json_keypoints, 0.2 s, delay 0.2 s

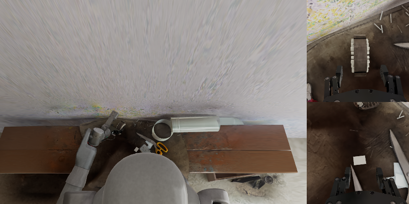R 300 44 72, 52 57 -63, 73 -68 0, 45. L 445 217 136, 48 -25 -84, -47 -88 0, 64. Camera 50 -9 1339, 44 -2 -90, 0 -100 2
{"right": {"points": [236.6, -24.2, 148.0, 275.9, 66.2, 72.4, 323.3, 22.2, 72.1]}, "left": {"points": [387.8, 247.7, 237.1, 425.4, 180.1, 136.2, 464.7, 254.7, 136.1]}}

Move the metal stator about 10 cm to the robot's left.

{"right": {"points": [236.4, -19.6, 146.4, 275.2, 70.9, 70.8, 322.2, 28.2, 70.6]}, "left": {"points": [391.2, 246.1, 235.8, 428.2, 179.2, 134.4, 467.4, 252.4, 134.4]}}
